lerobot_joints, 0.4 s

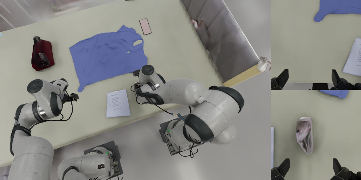R joints 10 -5 12 -158 4 154 19, 362 -163 105, 0 1 -100, -3 -100 -1, 89. L joints -11 -25 17 -150 8 125 -1, 389 341 255, -1 -1 -100, 1 -100 1, 89. Camera 76 3 1226, 25 -9 -96, -32 -95 0
{"right_j1.pos": 9.6, "right_j2.pos": -4.6, "right_j3.pos": 11.5, "right_j4.pos": -158.4, "right_j5.pos": 3.9, "right_j6.pos": 153.6, "right_j7.pos": 18.6, "right_grip.pos": 100, "left_j1.pos": -11.1, "left_j2.pos": -25.1, "left_j3.pos": 16.8, "left_j4.pos": -149.9, "left_j5.pos": 8.2, "left_j6.pos": 124.9, "left_j7.pos": -1.5, "left_grip.pos": 100}

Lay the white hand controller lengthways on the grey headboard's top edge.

{"right_j1.pos": 10.1, "right_j2.pos": 1.1, "right_j3.pos": 12.4, "right_j4.pos": -155.5, "right_j5.pos": -0.1, "right_j6.pos": 156.4, "right_j7.pos": 22.8, "right_grip.pos": 100, "left_j1.pos": -11.2, "left_j2.pos": -24.9, "left_j3.pos": 16.8, "left_j4.pos": -149.7, "left_j5.pos": 8.2, "left_j6.pos": 125.0, "left_j7.pos": -1.5, "left_grip.pos": 100}
